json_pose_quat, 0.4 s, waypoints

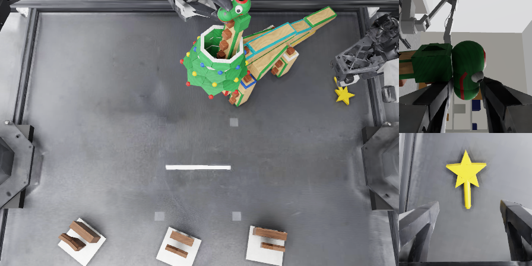R 190 -347 75, -5 -2 -100, -30 95 0, 56. L 177 -40 343, -72 -69 2, 3 0 100, 25. Camera -156 -1 806, 29 0 -96, 0 -100 0
{"right": {"position": [0.190, -0.347, 0.075], "rotation": [0.025, 0.153, -0.988, 0.005], "gripper": 0.056}, "left": {"position": [0.177, -0.040, 0.343], "rotation": [0.655, 0.645, -0.266, -0.288], "gripper": 0.025}}

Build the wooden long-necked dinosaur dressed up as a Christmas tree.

{"left": {"position": [0.183, -0.047, 0.339], "rotation": [0.653, 0.653, -0.268, -0.276], "gripper": 0.000}}
